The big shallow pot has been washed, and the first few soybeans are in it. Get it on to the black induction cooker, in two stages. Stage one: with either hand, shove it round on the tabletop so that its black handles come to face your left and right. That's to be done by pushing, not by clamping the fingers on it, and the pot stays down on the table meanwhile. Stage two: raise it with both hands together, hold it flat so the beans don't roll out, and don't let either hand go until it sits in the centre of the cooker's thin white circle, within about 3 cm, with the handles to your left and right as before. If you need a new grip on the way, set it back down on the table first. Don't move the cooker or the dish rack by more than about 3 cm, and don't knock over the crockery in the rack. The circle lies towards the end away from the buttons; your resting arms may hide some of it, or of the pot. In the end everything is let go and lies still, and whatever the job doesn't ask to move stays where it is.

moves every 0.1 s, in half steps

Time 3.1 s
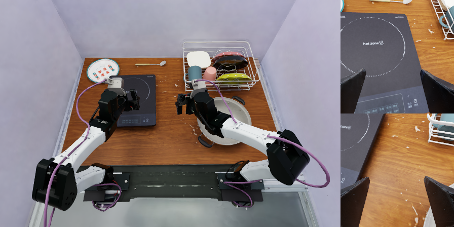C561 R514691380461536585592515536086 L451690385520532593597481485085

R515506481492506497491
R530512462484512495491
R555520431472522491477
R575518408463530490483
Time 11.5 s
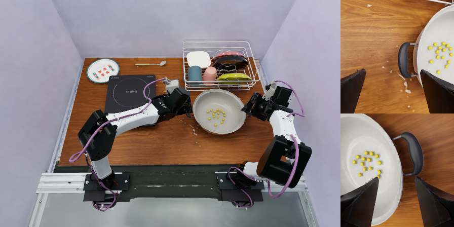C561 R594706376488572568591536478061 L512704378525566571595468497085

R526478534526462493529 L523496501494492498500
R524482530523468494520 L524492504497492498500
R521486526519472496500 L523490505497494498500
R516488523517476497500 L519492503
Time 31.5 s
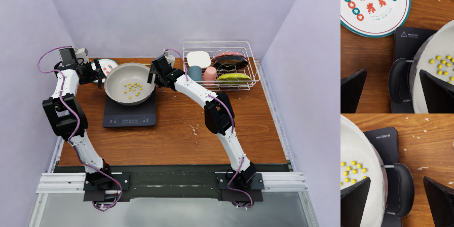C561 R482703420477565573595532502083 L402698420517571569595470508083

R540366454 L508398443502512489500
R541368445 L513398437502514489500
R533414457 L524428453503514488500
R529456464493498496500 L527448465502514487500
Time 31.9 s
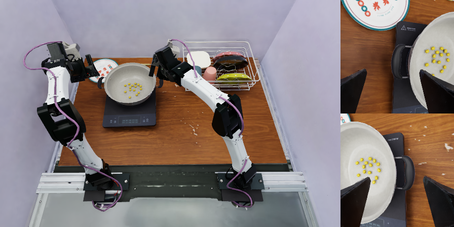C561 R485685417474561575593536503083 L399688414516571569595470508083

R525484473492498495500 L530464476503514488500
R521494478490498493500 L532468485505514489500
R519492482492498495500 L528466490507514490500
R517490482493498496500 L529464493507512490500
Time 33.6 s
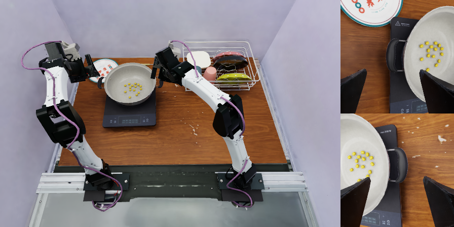C561 R487688413477566572595531501083 L401685412520570568595468505083

R501474498 L513486499503506495500
R501474498 L513486499503506495500
R501472498 L513486499503506495500
R499474497 L513486499503506495500
R499474497 L513486499503506495500
R499474497 L511486498503504495500
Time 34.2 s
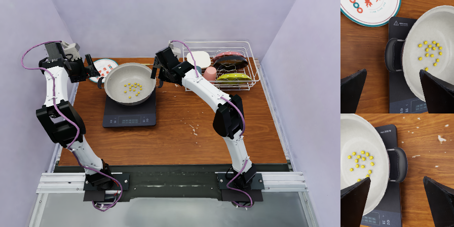C561 R487687413477566572595531501083 L402685412522570568594467504083

R501474498 L508488498
R498474499 L506492499
R498476499 L503494499
R498482499 L503496499
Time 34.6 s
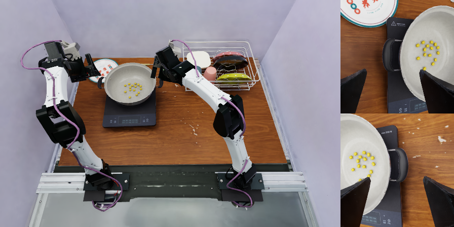C561 R487686413477565572595532502083 L403684412523569568594466503083

R498484499 L501496498
R498484499 L501496498
R498484499 L501496498
R500484500 L501496498
R498484499 L501496498
R498484499
R500486500
R500486500
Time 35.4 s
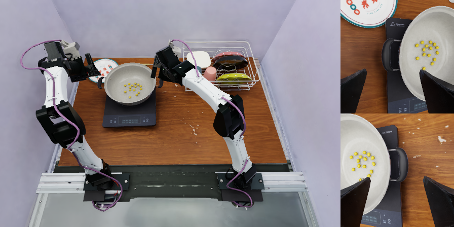C561 R487686413477565572595532502083 L403683412524569569594466502083

R500486500
R500486500
R500488500
R500490500
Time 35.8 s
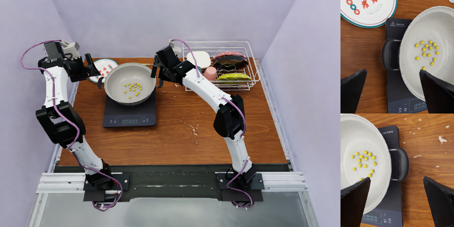C561 R487685413476565572595532502083 L403683412524569569594466502083

done
